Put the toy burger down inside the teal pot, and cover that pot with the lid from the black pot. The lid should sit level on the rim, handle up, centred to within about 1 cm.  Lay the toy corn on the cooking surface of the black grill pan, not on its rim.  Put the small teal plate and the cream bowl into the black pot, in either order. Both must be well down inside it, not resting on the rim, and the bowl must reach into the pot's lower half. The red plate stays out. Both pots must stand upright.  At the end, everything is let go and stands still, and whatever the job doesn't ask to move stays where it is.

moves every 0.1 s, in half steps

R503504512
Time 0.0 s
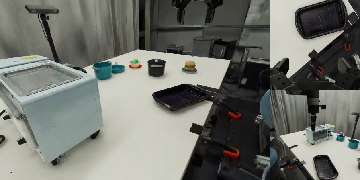C527 R546511372502600500598499521085

R509508523
R523520556
R534532585
R549548621
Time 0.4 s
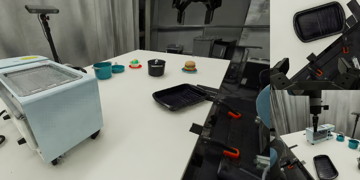C527 R548512377501600500598499521085

R560562648
R569570669
R576576680
R579578686
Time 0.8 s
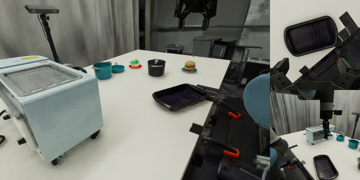C527 R555519397501600500598499521085

R581578688
R581578690
R581576692
R581576692500500502500
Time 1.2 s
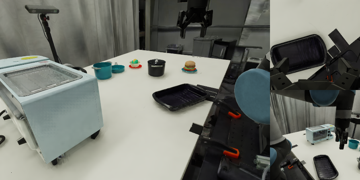C527 R564528420501600500598499521085

R579576692
R579576692
R579576692
R579576692
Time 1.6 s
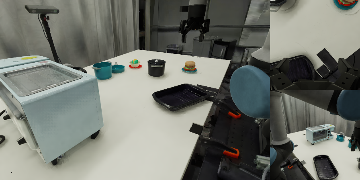C527 R573537443501600500598499521085

R580578694
R579576692
R577576690
R571570673
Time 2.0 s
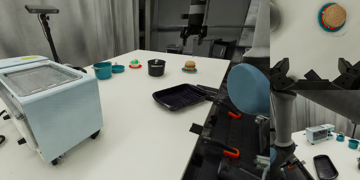C527 R582545466501600501598499521085

R565564657
R553554627
R542544602
R531532571
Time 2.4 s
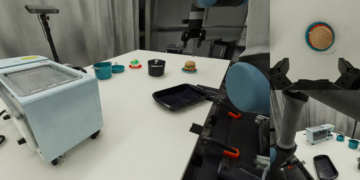C527 R589552482501600501598499521085

R522524550
R513516529
R508512515
R505508507
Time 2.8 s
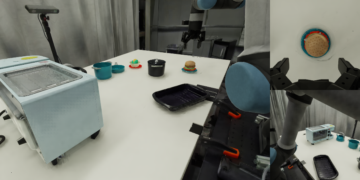C527 R591553487501600501598499521085

R502506504
R502506502
R502504500
hold
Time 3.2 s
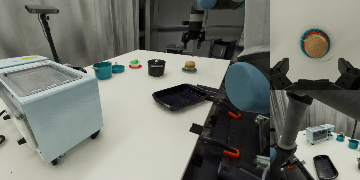C527 R591554487500600500598499521085

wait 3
R500512500
R502524502
R505556505
R507586509
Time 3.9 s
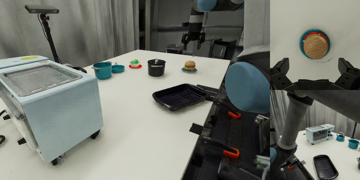C527 R591557488500600500598500521085

R509610509
R509624509
R507614505
R504600503
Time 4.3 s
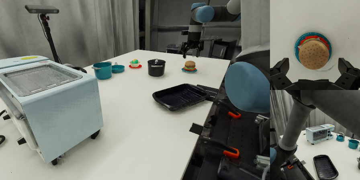C527 R592570489500600500598499521085

R502574500
R500554498
R500534498
R500520498
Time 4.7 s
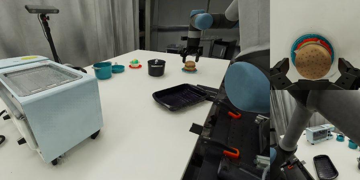C527 R593577489500600500598499521085

R500512498
R500508498
R500506498
R500504498
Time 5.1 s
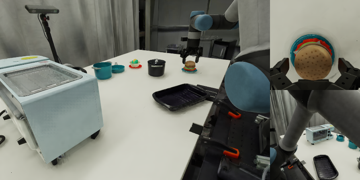C527 R593578489500600500598500521085

hold
hold
hold
hold
R500498500500500500460
